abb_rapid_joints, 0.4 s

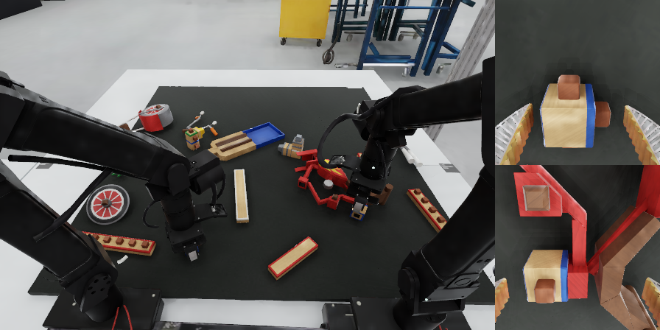R joints 8 89 53 -47 4 -56, 272 -263 74, 12 -6 -99, 88 -46 13, 90. L joints -45 80 35 -43 -1 20, 141 152 34, 1 0 -100, -90 -44 -1, 63. Camera -195 -3 566, 75 4 -66, 4 -100 -1
T_ROB_R: MoveAbsJ [8.3,88.9,52.6,-47.1,3.7,-56.2], vmax, fine, tool0;
T_ROB_R: g_MoveTo 90.3;
T_ROB_L: MoveAbsJ [-44.6,80.4,35.4,-43.4,-0.7,19.6], vmax, fine, tool0;
T_ROB_L: g_MoveTo 62.7;

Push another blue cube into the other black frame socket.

T_ROB_R: g_MoveTo 90.4;
T_ROB_L: MoveAbsJ [-44.6,82.5,34.1,-39.7,-0.7,19.4], vmax, fine, tool0;
